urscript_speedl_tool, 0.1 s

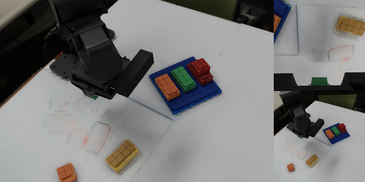R -162 521 423, 2 100 -2, -52 -1 -85, 28. Camera 605, -10 79 61, 99 12 0

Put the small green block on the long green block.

speedl(in_tool([0.087, -0.108, -0.032, 0.02, -0.01, 0.34]), a=5)
rq_move(180)
